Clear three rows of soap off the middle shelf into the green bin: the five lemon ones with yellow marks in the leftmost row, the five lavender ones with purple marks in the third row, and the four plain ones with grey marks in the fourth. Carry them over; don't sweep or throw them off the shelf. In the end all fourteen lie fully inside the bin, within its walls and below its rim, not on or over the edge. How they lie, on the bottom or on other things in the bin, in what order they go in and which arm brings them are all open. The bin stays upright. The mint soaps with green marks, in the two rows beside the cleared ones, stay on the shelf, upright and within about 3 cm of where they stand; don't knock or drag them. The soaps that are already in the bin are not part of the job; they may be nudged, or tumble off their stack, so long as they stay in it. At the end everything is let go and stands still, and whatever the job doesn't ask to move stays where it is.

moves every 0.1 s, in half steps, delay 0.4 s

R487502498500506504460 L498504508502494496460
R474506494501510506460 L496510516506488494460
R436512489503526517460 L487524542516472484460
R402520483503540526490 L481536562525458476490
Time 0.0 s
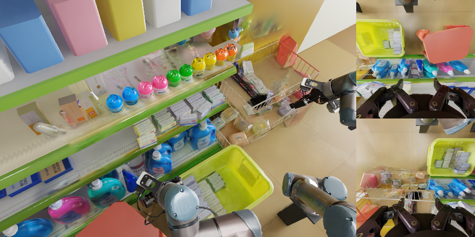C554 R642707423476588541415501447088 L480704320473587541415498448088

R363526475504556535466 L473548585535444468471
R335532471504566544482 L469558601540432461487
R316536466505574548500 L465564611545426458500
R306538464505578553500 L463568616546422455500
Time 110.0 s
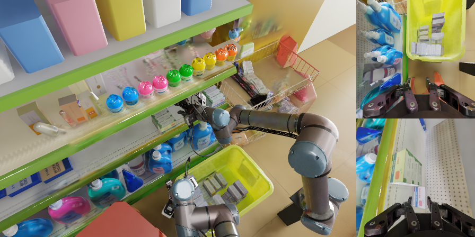C554 R500741445437550559470414542046 L494771333486597521551525418046

hold
hold
hold
hold
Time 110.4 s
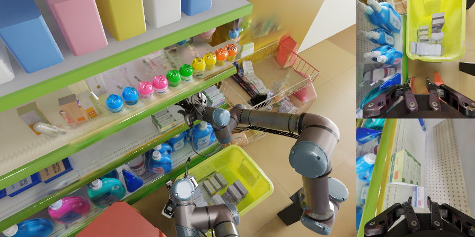C554 R500740445437550559471414541046 L494771333486597521551525418046

hold
R470518540500502500500
R441532582
R423546610500504500500
R414554624
R429556601
R446556575
R470544543
R488532519
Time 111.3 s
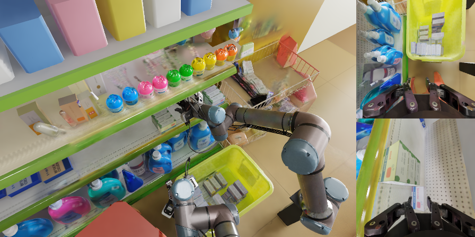C554 R495743452437550560471414542046 L494771333486597521551525418046

R506514490
R521506469
R535508449
R544512435
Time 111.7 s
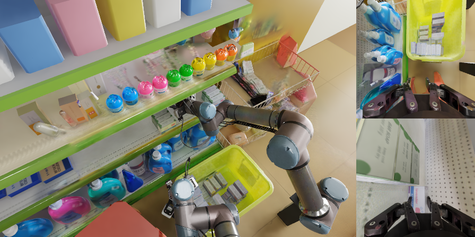C554 R488749462438550561472414542046 L494771333486597521551525418046

R538510441
R532508451
R514496476
R499482498
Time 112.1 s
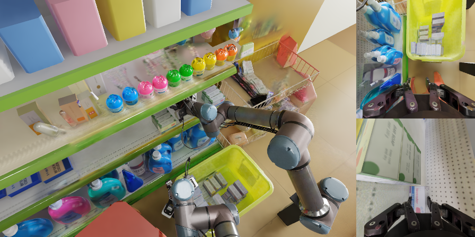C554 R489749459438549561472413541047 L494771333486597521551525418046

R487474517
R478472529
R479482531
R482500529
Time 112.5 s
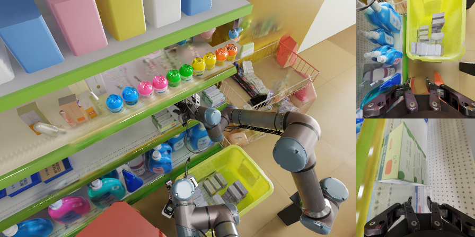C554 R493750454438550560471414542046 L494771333486597521551525418046

R492514514
R500526500
R505528493498502501460
R507526489500502500460
